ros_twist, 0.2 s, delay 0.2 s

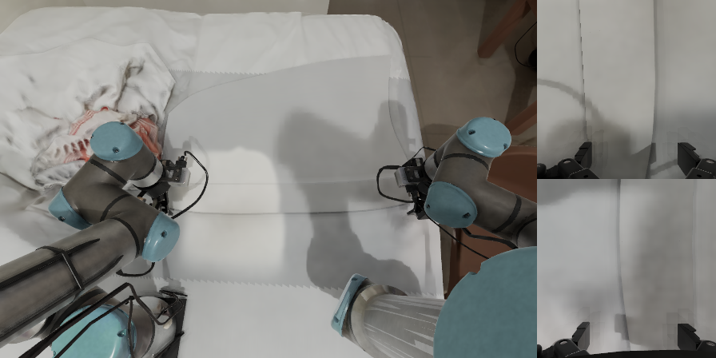R 363 -351 36, 0 0 -100, 99 13 0, 88. L 329 297 35, 0 0 -100, -100 1 0, 87. Camera 81 1 757, 41 4 -91, 6 -100 -2

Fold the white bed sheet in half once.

right_twist: {linear: {x: -0.002, y: -0.001, z: -0.011}, angular: {x: 0.00, y: 0.00, z: 0.00}}
right_gripper: {position: 0.044}
left_twist: {linear: {x: 0.000, y: 0.000, z: -0.009}, angular: {x: 0.00, y: 0.01, z: -0.03}}
left_gripper: {position: 0.044}
